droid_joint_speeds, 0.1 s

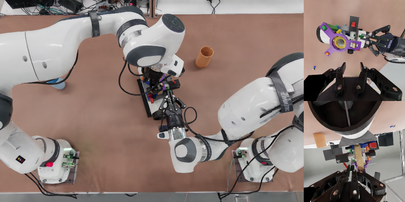R joints 37 22 56 -143 -104 75 -17, 248 -67 253, 99 14 1, -14 98 16, 8. L joints -37 13 -32 -97 8 95 -4, 251 32 323, -6 21 -98, -91 -42 -3, 52. Camera -87 14 1038, 35 0 -94, -1 -100 0

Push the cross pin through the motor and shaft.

[-0.03, 0.02, -0.01, 0.04, 0.00, 0.02, -0.07, 1.00, 0.00, 0.00, 0.00, 0.00, 0.00, 0.00, 0.00, 0.39]
